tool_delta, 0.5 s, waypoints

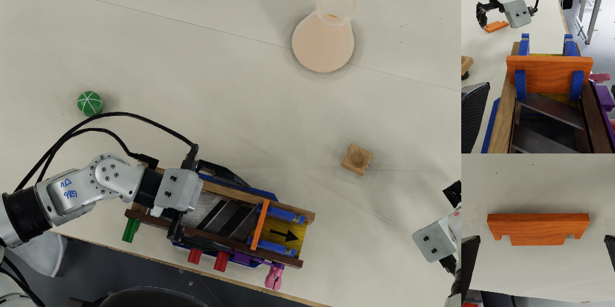R 380 893 141, 41 88 25, -49 -2 87, 83. L 3 785 121, 92 25 -30, -31 0 -95, 81. Camera 918, 0 97 25, 100 0 0

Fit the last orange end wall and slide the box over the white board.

R499498514501500500501 L500499499499499499501
